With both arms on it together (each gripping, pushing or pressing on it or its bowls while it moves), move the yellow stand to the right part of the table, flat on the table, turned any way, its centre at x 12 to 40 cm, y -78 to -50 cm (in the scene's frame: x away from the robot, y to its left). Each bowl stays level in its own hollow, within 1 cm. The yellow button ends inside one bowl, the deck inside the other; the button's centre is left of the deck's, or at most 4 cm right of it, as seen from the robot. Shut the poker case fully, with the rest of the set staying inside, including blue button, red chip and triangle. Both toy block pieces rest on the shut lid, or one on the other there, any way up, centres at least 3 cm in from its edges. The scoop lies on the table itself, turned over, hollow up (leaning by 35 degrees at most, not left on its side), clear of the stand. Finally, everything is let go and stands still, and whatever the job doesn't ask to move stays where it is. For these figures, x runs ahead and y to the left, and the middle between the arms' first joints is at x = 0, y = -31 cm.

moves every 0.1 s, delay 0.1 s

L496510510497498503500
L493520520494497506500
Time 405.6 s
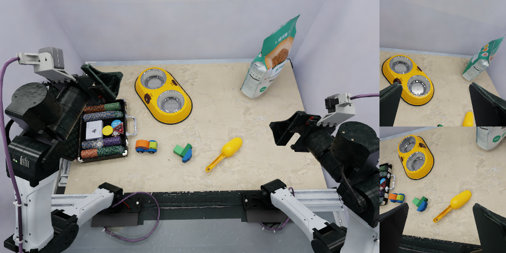C562 R564637322478535591593535509086 L443613350522502597591463480086

L487538537488494512500
L484551550483493517500
L479562554480494519500
L472568551478495519500
L465569543478496517500
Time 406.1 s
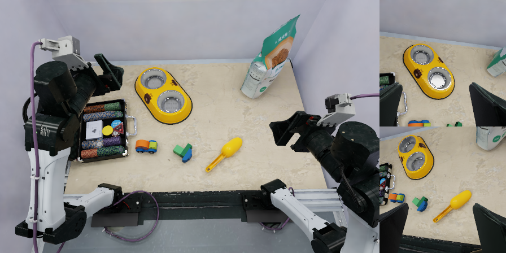C562 R564637322478535591593535509086 L436630366510524597596474497086

L462565535480497516500
L460561529481498514500
L458564527480499512500
L455566523480499510500
L454569519480500508500
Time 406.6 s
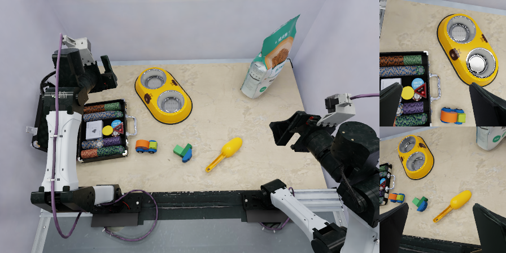C562 R564637322478535591593535509086 L419657380495552585599491511086

L455570512480501506500
L455568509482502505500
L456568504484502503500
L457568501485502502500
L461569497487502500500
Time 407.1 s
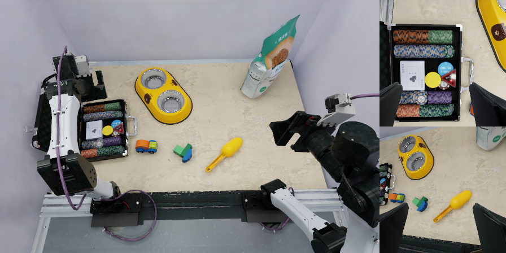C562 R564637322478535591593535509086 L400688382489576565598500517086

L464570496489502499500
L471568493491503499500
L476565493494503499500
L485551496498504500500
L491540500502504500500
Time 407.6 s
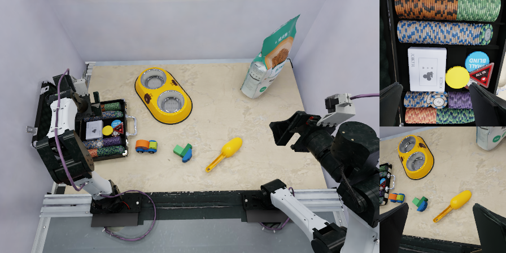C562 R564637322478535591593535509086 L387717375490587547598500519086

L496520505504503501500
L497506509505503501500
L497498510505502501500
L498497508504502500500
L499498505503502500500
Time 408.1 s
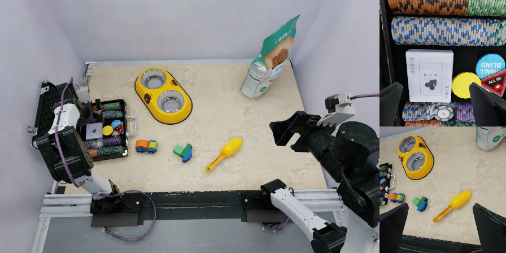C562 R564637322478535591593535509086 L386725374490587548598501518086

L500499503
L500499503
L500500502
hold
hold
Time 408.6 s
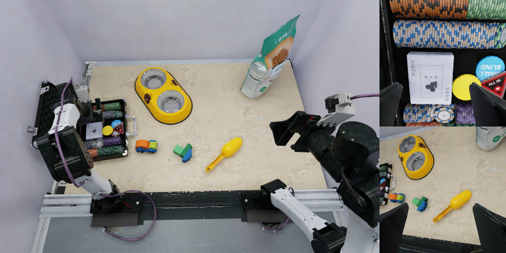C562 R564637322478535591593535509086 L386725375490587549598501518086

L499502501
L498505501
L496507501
L496508502
L496509502
L496509502
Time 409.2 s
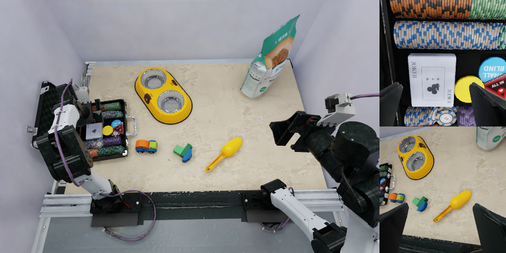C562 R564637322478535591593535509086 L385727375490586549598501517086

L496509502
L495508502
L496508502
L497508502
L497509502
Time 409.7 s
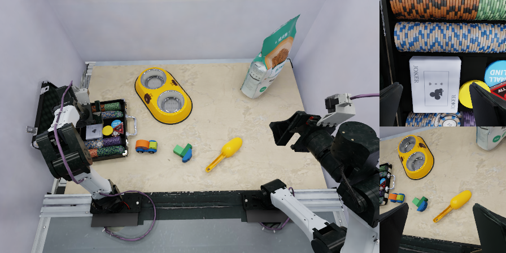C562 R564637322478535591593535509086 L384730375490586549598501517086

L498509502
L498509502
L499509501
L499509501
L499508501
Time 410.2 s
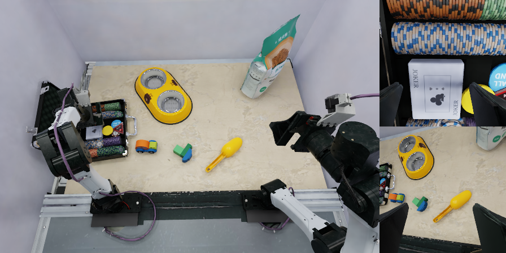C562 R564637322478535591593535509086 L383733375491587549599501517086

L499509502
L499509502
L499510502
L499509502
L499510501
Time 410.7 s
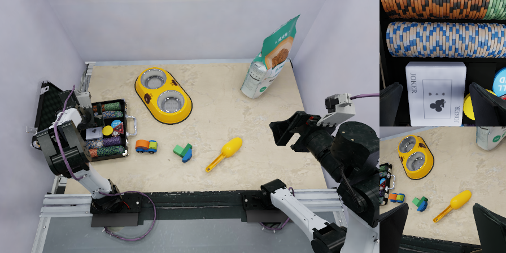C562 R564637322478535591593535509086 L383736375491586550599501517086

L500513500
L500516498
L501517496
L501520493496500499500
L500500500500500500500
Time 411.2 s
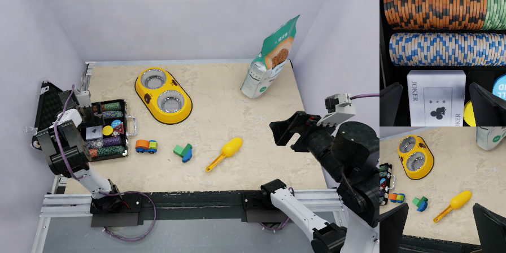C562 R564637322478535591593535509086 L382735378491583554599501516086

L500500500
hold
hold
L500502499499500500460
L500504498499500500460
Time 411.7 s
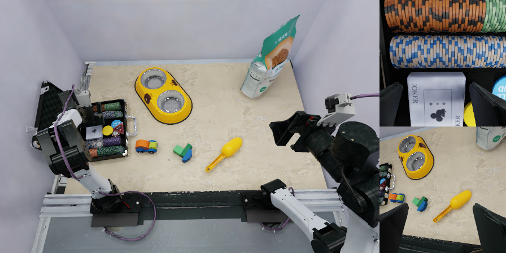C562 R564637322478535591593535509086 L382735379491583555599500516080

L500504498499500500460
L500504498499500500460
L500504498499500500460
L500504498499500500460
L501489499
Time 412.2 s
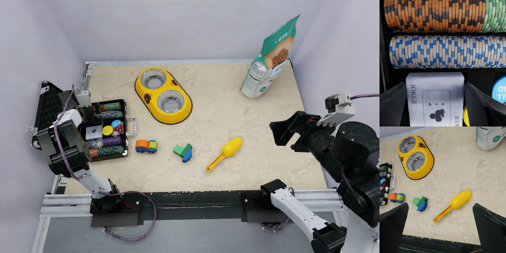C562 R564637322478535591593535509086 L382735379491583555599500516072

L503476499
L509458501
L515442504
L535436511504504500490
L553436519508508500490
L571447526511511499490
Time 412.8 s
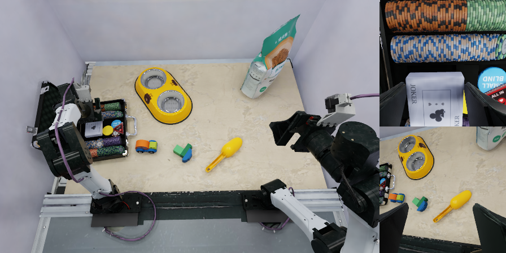C562 R564637322478535591593535509086 L387726380492584553599501513072

L578456531512511498490
L579460534513510498490
L578458537515509498490
L576454542518509497490
L576454546519509497490
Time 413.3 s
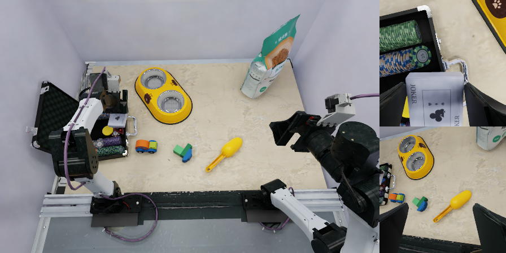C562 R564637322478535591593535509086 L419719389506581558600499492072

L577457547519509496490
L579462548517509496490
L580468546517509495490
L581471546517510495490
L576478544518509495490
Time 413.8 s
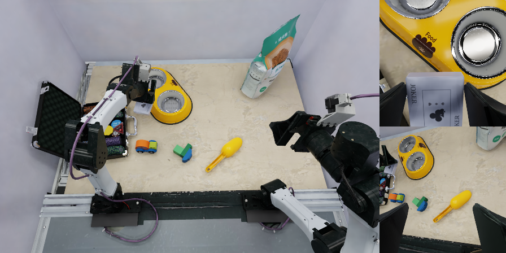C562 R564637322478535591593535509086 L450713402519573565596499473072

L572483542518509494490
L559485537516507494490
L548483533515505494490
L531474528514502494490
L519468524513500494490
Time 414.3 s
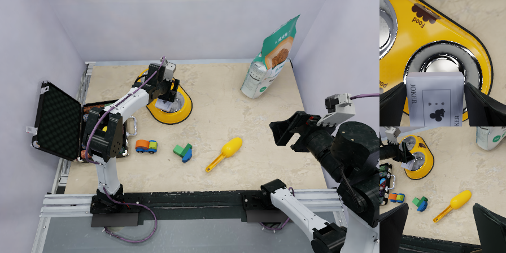C562 R564637322478535591593535509086 L472720411529568567592501460072

L512465520512499494490
L510465518511498495490
L509467516510498495490
L509468515510499495490
L509469515509499495490
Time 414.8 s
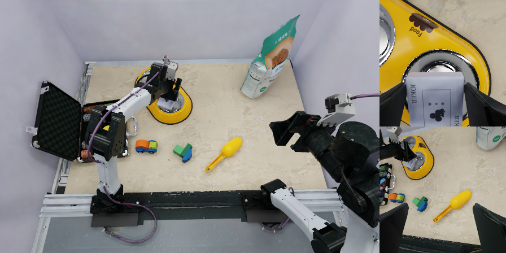C562 R564637322478535591593535509086 L473719413529566569592501460072

L510469515509499495490
L509469514509499495490
L509469514509499495490
L509470514509499495490
L509470514509499495490
L509470514509499495490
L509470514509499495490
L509470513509499495490
L508472512508499495490
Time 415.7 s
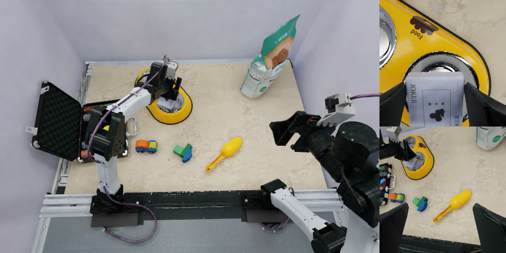C562 R564637322478535591593535509086 L474718414529565570592501460072

L507475510507499496490
L507476509506499496490
L507476509506499496490
L507476509506499496490
L507477508506499496490
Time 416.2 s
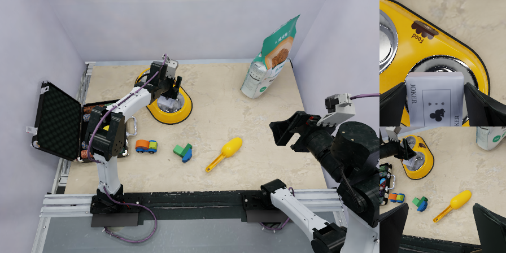C562 R564637322478535591593535509086 L474717415530564571592501460072

L507478508506499496490
L506479507505499497490
L505482506505500497490
L505482505504500497490
L505484504504500498490
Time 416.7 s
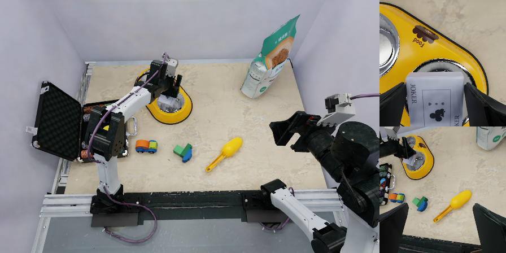C562 R564637322478535591593535509086 L474715416530562572592501461072

L505484504504500498490
L505487504504500498490
L505490505504500498490
L506493505504500498490
L506496505504500498490
L506500504503500498490
L505504503
L504509502
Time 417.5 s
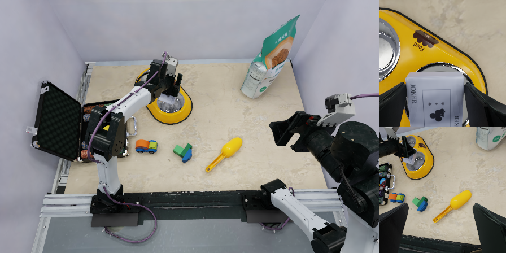C562 R564637322478535591593535509086 L475714417531560574592501461072

L504511500
L503513499
L503514498
L503515498
L503514498
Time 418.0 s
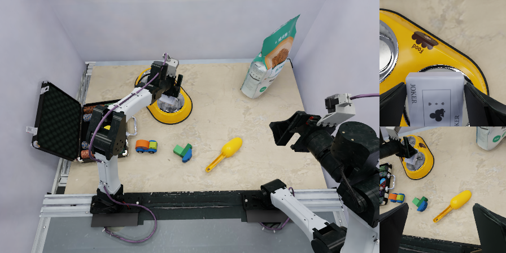C562 R564637322478535591593535509086 L476717418531559574592501461072

L502514497
L502514497
L502514497
L502514497
L502514497
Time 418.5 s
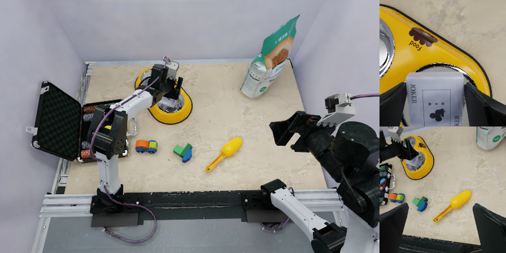C562 R564637322478535591593535509086 L476721417531559574592501461072

L502513497
L502513497
L502513497
L502514497
L502514497
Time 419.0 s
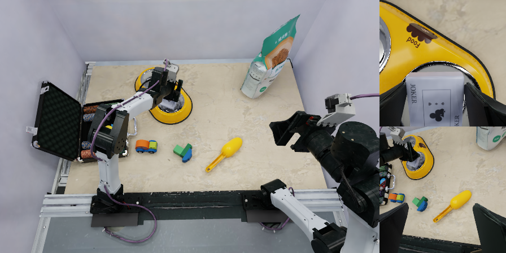C562 R564637322478535591593535509086 L475724417531559574592501461072

L502514497
L501513497
L502513497
L502513498
L502514498
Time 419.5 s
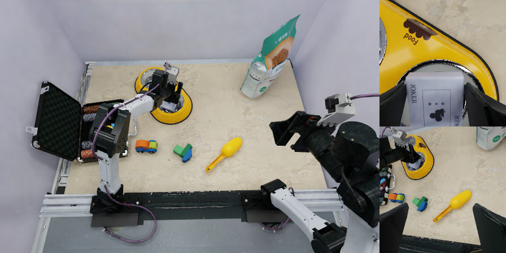C562 R564637322478535591593535509086 L475727416531559574592501461072

L501515497
L501517496
L500500500500500500490
L500500500
hold
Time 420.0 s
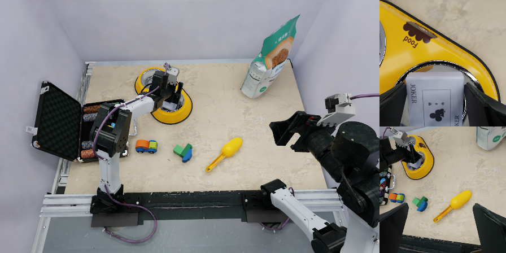C562 R564637322478535591593535509086 L476728417532557576592501461072

hold
L500501499500500500514
L500501499500500500512
L500501499500500500511
hold
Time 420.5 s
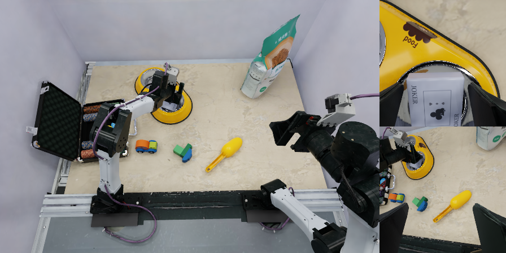C562 R564637322478535591593535509086 L476728417532557576592501461082

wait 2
L497489493
L494477486
L486458474499500500500
L477439462499500501500
L459436457495502503500
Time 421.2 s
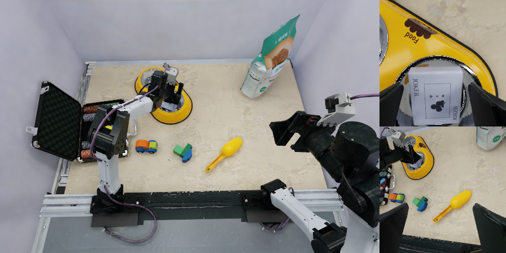C562 R564637322478535591593535509086 L475724414531558575592501461083

L444446455490504506500
L426479452482506510500
L418508449476508513500
L421522445474510513500
L426524443475512512500
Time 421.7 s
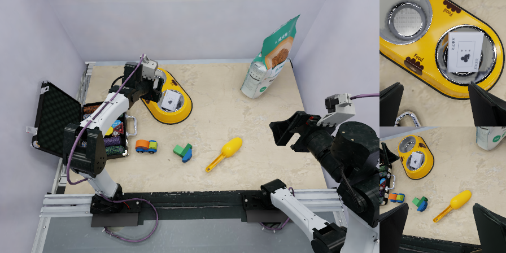C562 R564637322478535591593535509086 L451707402527566570592503461083

L429521441477514510500
L430520441478514509500
L431524440477514509500
L433528440477515508500
L442533444478515507500
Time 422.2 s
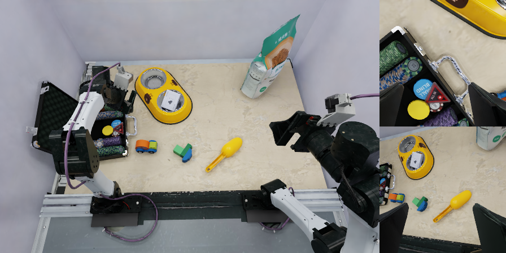C562 R564637322478535591593535509086 L420714387520584551589505455083

L449538449478514506500
L464540456480513504500
L474539461481512502500
L487527469486509501500
L495516477490507500500
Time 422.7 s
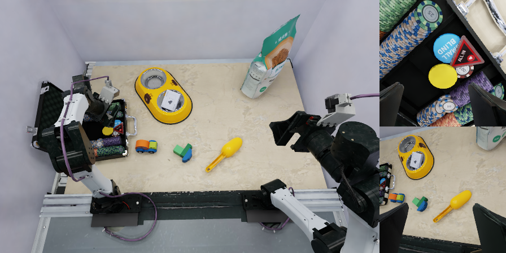C562 R564637322478535591593535509086 L402724376517593533584504446083

L501510481492505499500
L503508482493503498500
L503508482493502498500
L504508482493502498500
L504508482493502498500
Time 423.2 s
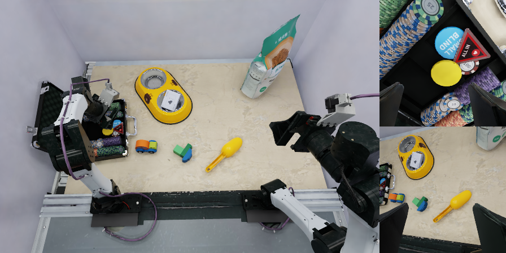C562 R564637322478535591593535509086 L400725375517593532582505443083

L504507482493502497500
L504507483493501497500
L504507483493501497500
L504507483493501497500
L504507483493501497500
L504507483493501497500
L504507483493501497500
L504507483493501497500
L503507484494501497500
L503506487495501498500
L502503493497501498500
L502501497
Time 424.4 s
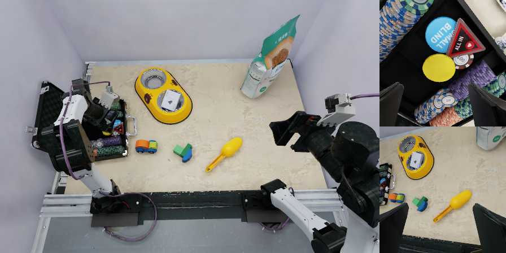C562 R564637322478535591593535509086 L401727371518595526582501443083

L502500499
hold
hold
hold
hold
L502508502500500499482
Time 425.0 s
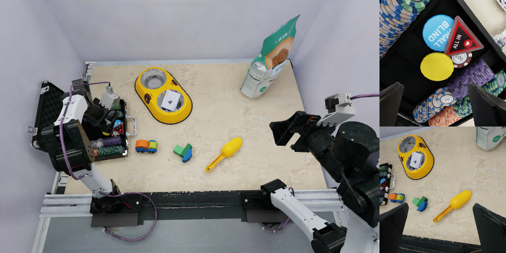C562 R564637322478535591593535509086 L401727370518595525582500442083

L502515503500500499482
L502517503501500499486
L502518504
L501514506
L501511508503500500500
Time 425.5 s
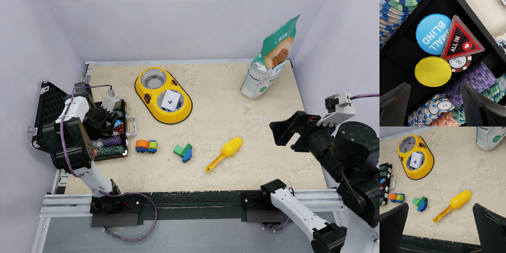C562 R564637322478535591593535509086 L401732369519595523582497442065

L501508508503500500500
L501508506
L501509505
L501511505
L501511505
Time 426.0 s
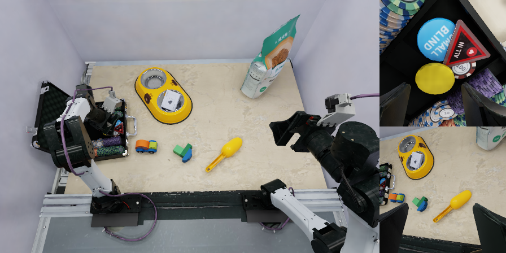C562 R564637322478535591593535509086 L401735370519595523582498442065

L501508505
L501504505
L501502505
L502502504
L502502504
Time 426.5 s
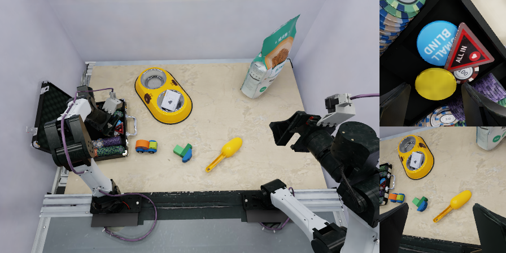C562 R564637322478535591593535509086 L401737370519595524582498442065

L502502503
L502502503
L502501503
L502501503
L502501503
L502501503
L502501503
L502501503
L502501503
L502501503
L501500503
L501500502
hold
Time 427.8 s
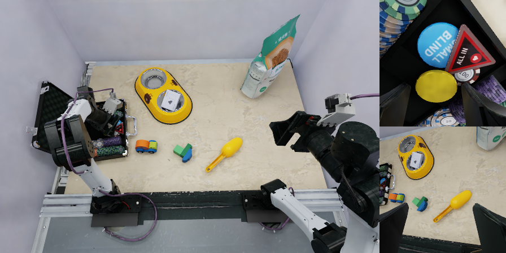C562 R564637322478535591593535509086 L401738371519595525581499442065

hold
L501499501501500500460
L501499501501500500460
L501500500500501500460
L501500500500503501460
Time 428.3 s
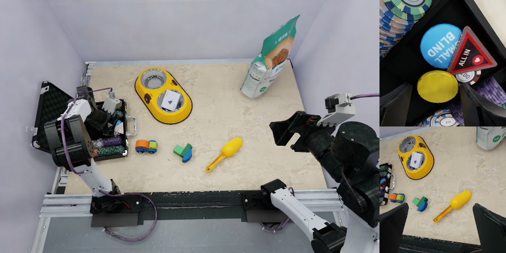C562 R564637322478535591593535509086 L401738371519595526583499445061

L501500500500504501460
L501500499500504501460
L501500500500504501490
L501500500500504501490
L501500499500504501490
L501500500500504501490
L501483499500504501514
L500467499500503501511
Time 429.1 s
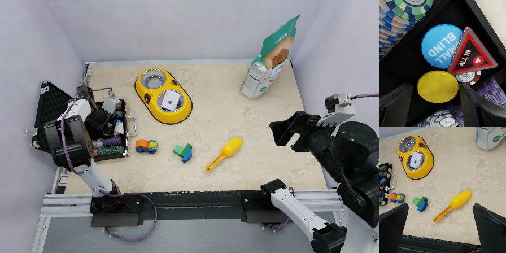C562 R564637322478535591593535509086 L401738371519595526584498446060

L499463499500498501511
L498461502502491501500
L499470500502491501500
L498478499502493501500
L498483500501495502500
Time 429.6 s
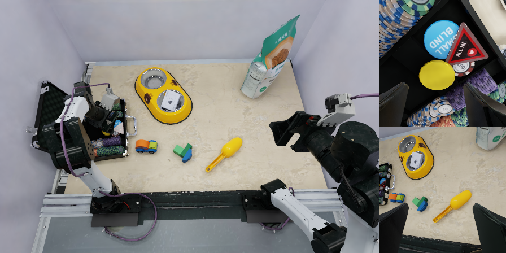C562 R564637322478535591593535509086 L401732371519595526585497448071

L497484502502496502500
L497484503502497502500
L496484503502497503500
L496484504503498503500
L496484504503498503500
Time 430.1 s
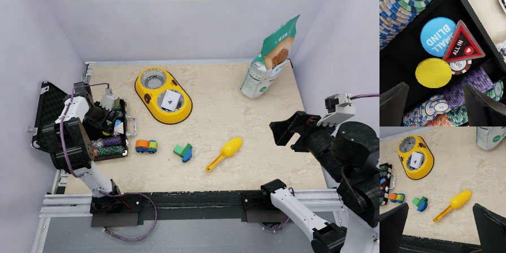C562 R564637322478535591593535509086 L401731370519595525586496450071

L496484504503498503500
L496484504503498503500
L496484504503498503500
L496484504503498503500
L496484504503498503500
L496484504503498503500
L496485504503498503500
L497489503502499502500
L498495501
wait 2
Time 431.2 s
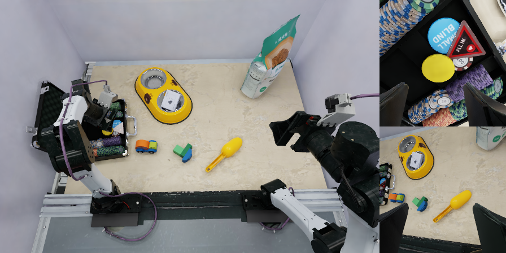C562 R564637322478535591593535509086 L401727371516595528587500451071

hold
L500509501499500500494
L501516501499500500494
L502519501499500500495
L502523501
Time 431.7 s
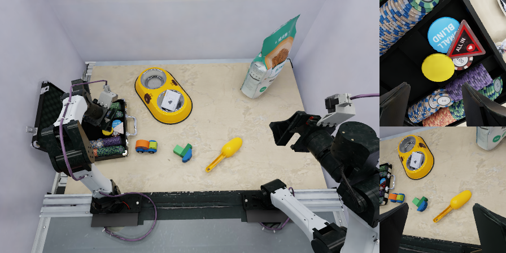C562 R564637322478535591593535509086 L400727371516594528587500451065

L503527499
L503529497
L503526497
L503525497
L503524497
